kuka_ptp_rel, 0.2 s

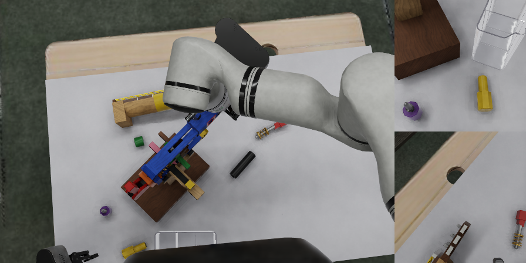R joints 85 112 -146 -53 65 82 122, 361 -68 189, 16 -23 -96, -77 -64 2, 10. L joints 17 -76 145 91 101 23 261, 68 237 64, 12 -42 -90, -96 -29 1, 38. Camera 147 14 1018, 19 -2 -98, -11 -99 0

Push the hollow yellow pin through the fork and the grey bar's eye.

R: PTP_REL {A1 0.00, A2 0.11, A3 -0.03, A4 0.17, A5 -0.03, A6 -0.09, A7 -0.04}
R: GRIP(0.0)
L: PTP_REL {A1 -0.02, A2 -0.08, A3 0.06, A4 -0.17, A5 -0.20, A6 -0.07, A7 0.25}
L: GRIP(39.0)
